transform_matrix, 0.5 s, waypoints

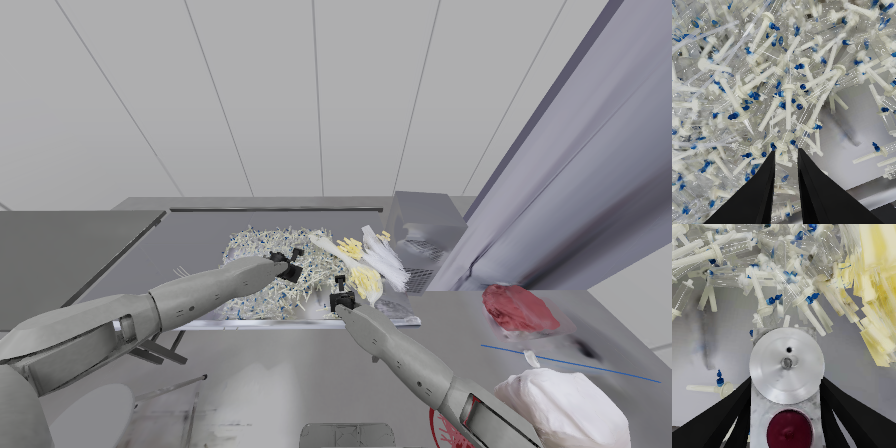R 552 37 64, 54 6 -84, 12 -99 0, 50. L 626 238 138, 35 -15 -92, -40 -92 0, 18. Base. Camera 156 61 877, 74 0 -67, 0 -100 0
right matrix: 0.833 0.120 0.541 0.552 0.102 -0.993 0.063 0.037 0.544 0.003 -0.839 0.064; gripper: 0.050
left matrix: 0.848 -0.396 0.352 0.626 -0.367 -0.918 -0.149 0.238 0.382 -0.002 -0.924 0.138; gripper: 0.018
base: 0.000 0.000 0.000

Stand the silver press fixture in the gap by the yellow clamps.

right matrix: 0.827 0.031 0.561 0.529 0.028 -1.000 0.014 -0.029 0.561 0.004 -0.828 0.048; gripper: 0.007
left matrix: 0.848 -0.406 0.342 0.626 -0.374 -0.914 -0.158 0.236 0.376 0.006 -0.927 0.121; gripper: 0.019
